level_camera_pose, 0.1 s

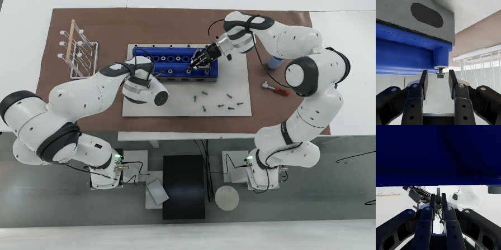R 14 1017 614, -83 37 -42, 44 -1 -90, 12. L -276 1033 609, -50 52 70, -82 -1 -58, 32. Camera 1149, 0 96 29, 100 0 0
R503754403417537458544499410012 L431758402450552570418499442032

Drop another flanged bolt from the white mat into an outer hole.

R503755404417536458545499411000 L431753401454562564417495445033
